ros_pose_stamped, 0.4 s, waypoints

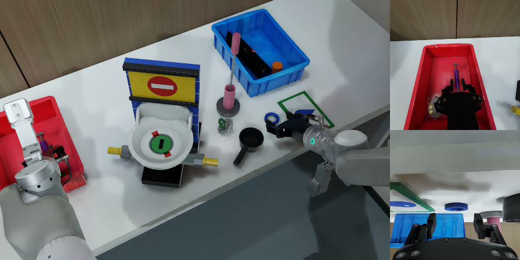R 560 -204 33, 81 -4 -59, 5 100 0, 52. L 724 337 50, 76 -1 -66, 1 -100 3, 26. Camera 151 252 830, 50 -26 -83, -46 -89 0
right_pose: {position: {x: 0.5598, y: -0.2043, z: 0.0329}, orientation: {x: 0.024, y: 0.890, z: -0.012, w: 0.455}}
right_gripper: {position: 0.0522}
left_pose: {position: {x: 0.7236, y: 0.3365, z: 0.0500}, orientation: {x: 0.910, y: 0.013, z: 0.415, w: 0.011}}
left_gripper: {position: 0.0264}

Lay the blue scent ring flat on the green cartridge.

right_pose: {position: {x: 0.5828, y: -0.2034, z: 0.0173}, orientation: {x: 0.024, y: 0.890, z: -0.010, w: 0.456}}
right_gripper: {position: 0.0530}
left_pose: {position: {x: 0.7238, y: 0.3357, z: 0.0500}, orientation: {x: 0.910, y: 0.013, z: 0.415, w: 0.011}}
left_gripper: {position: 0.0272}
